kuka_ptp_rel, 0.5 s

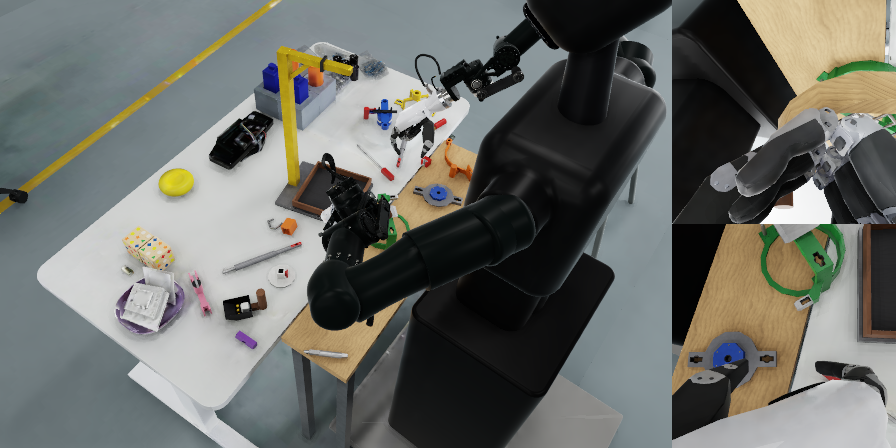R joints 80 -37 -33 87 -61 -12 -1, 377 -157 117, -31 47 -83, 93 35 -15, 54, tips -14 108 193, -15 185 200, -26 128 150, -48 134 143, -69 139 137. L joints -56 56 -13 -117 67 -19 30, 279 146 174, -46 -56 -68, 88 -36 -31, 11, tips 57 139 190, 60 173 199, 60 135 146, 80 139 136, 101 145 128. Camera -145 775 1143, 40 -48 -78, -77 -64 0

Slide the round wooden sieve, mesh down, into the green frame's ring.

R: GRIP(58.4)
L: PTP_REL {A1 -15.18, A2 -19.89, A3 -3.74, A4 22.06, A5 -25.69, A6 -16.42, A7 6.04}
L: GRIP(0.0)
